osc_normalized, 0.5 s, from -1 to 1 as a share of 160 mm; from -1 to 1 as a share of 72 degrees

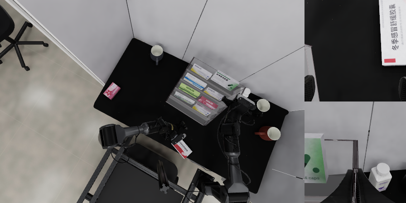R 477 -159 313, 90 -8 -42, -9 -100 0, 2. L 198 -9 98, 13 -59 -80, -84 35 -40, 91. Camera 136 145 1065, 15 8 -98, 47 -88 0

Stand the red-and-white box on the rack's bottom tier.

[0.000, 0.000, 0.000, 0.000, 0.000, 0.000, 1.00, -0.223, -0.041, -0.113, 0.041, 0.209, 0.002, -0.83]
